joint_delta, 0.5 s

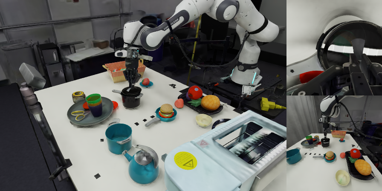R joints -16 50 -10 -71 18 125 -37, 723 -269 121, 11 8 -99, -10 99 7, 11. Camera 1254 546 622, -52 -69 -50, -80 60 -1

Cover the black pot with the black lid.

R495511505509496512511489
